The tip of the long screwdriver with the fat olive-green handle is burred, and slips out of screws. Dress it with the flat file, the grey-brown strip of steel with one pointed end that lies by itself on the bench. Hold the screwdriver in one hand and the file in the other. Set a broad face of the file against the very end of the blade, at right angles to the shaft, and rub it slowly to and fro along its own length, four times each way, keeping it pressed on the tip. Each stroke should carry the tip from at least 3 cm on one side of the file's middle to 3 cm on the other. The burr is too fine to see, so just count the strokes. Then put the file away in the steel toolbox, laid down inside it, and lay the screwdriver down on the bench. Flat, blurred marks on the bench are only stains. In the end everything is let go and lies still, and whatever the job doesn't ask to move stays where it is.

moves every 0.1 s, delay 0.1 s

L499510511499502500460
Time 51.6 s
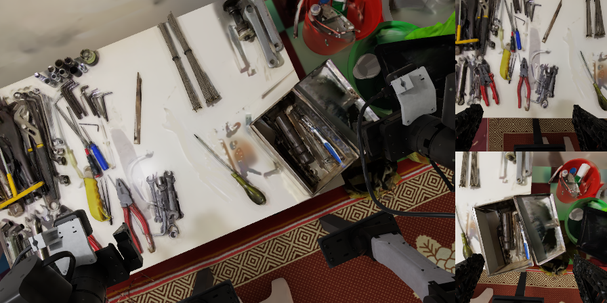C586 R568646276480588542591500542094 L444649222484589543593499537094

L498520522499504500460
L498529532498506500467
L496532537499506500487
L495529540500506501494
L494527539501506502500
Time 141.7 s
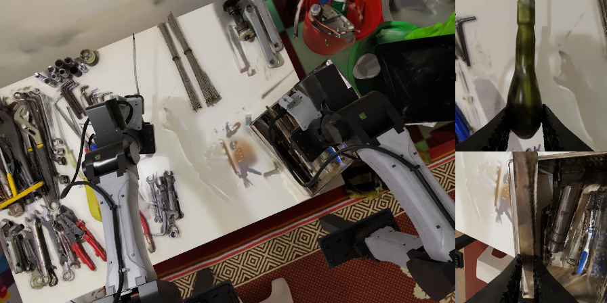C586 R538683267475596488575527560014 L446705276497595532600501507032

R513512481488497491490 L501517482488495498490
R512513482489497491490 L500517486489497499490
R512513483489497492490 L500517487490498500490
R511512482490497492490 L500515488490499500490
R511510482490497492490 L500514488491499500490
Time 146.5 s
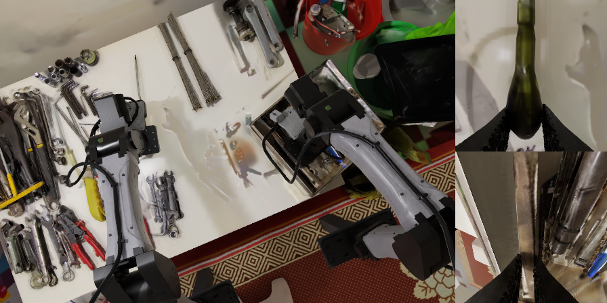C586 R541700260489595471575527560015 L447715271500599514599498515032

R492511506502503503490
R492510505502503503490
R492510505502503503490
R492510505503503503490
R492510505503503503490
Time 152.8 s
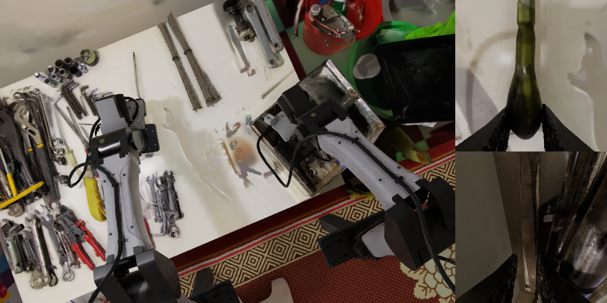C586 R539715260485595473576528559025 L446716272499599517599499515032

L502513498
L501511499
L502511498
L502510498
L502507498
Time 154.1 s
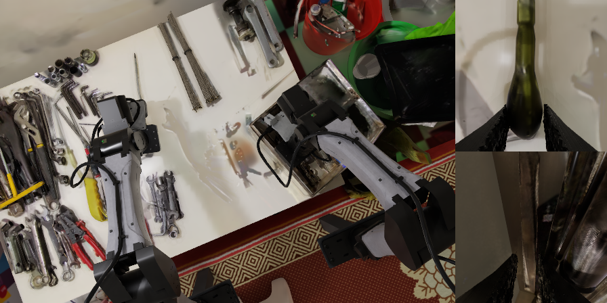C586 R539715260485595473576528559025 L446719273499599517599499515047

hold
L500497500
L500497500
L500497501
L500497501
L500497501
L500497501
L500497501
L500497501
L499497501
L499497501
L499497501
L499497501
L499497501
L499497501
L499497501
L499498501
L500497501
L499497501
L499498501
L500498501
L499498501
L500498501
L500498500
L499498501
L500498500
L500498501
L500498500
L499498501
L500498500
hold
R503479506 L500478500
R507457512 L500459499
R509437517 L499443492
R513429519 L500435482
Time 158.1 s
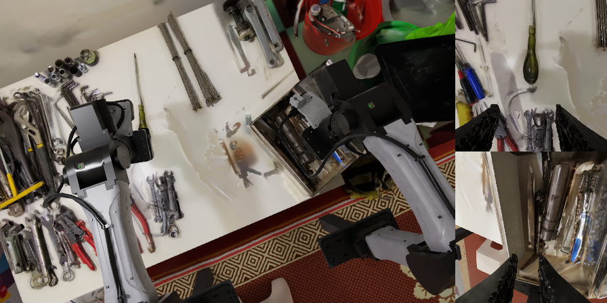C586 R546682266477596487577526558025 L445688266495597524599501516060

R516452486515505515500 L500460447492502497500
R507473489507502511500 L501473461493502497500
R499491495502500507500 L503487475494502497500
R494504500498498504500 L504501485494502496500
R493506504497498504500 L504506489494502496500
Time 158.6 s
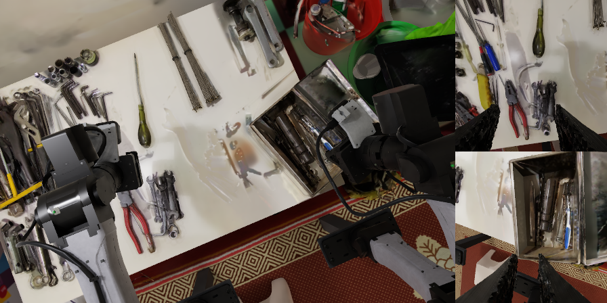C586 R553666260466594506578525558025 L444675253495597522599502517060

R493505504498498504500 L503506491495502496500
R493504505498498504500 L503505492495502496500
R494504505499499503500 L502505494496501497500
R495504505 L502504497497501497500
R497502505 L502504500
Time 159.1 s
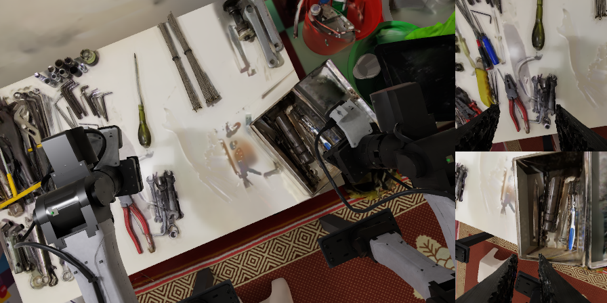C586 R552667260464593503576528558025 L444675251496598519599501515060

R498500505 L501504502
R498499505 L500505503
R499499505 L500505502
R499499504 L500504502
R500499502
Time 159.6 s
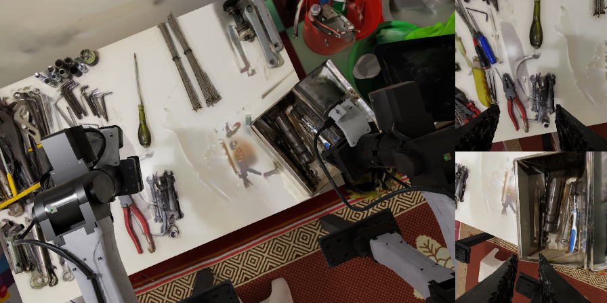C586 R552667260463593502576529558025 L445676251498598518599499514060

hold
hold
hold
hold
hold
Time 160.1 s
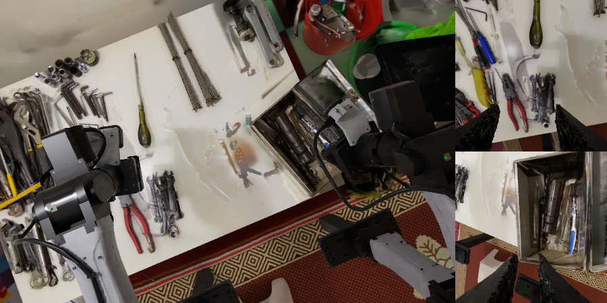C586 R551667261462593503576529558025 L445676251498598517599499514060

hold
hold
hold
hold
hold
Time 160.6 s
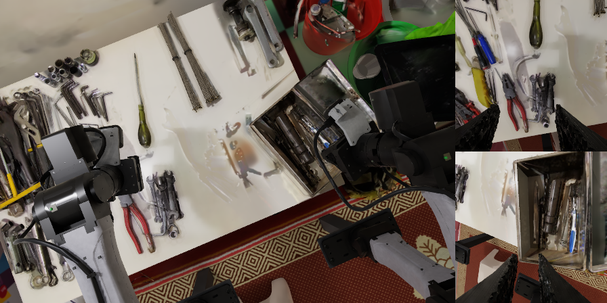C586 R551667261462593503576529558025 L445676251498598517599499514060

hold
hold
hold
hold
hold
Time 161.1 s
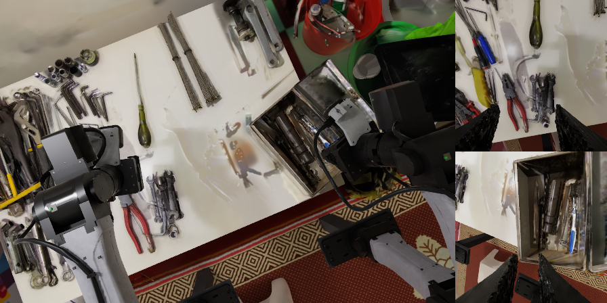C586 R551667261462593503576529558025 L445676251498598517599499514060

done
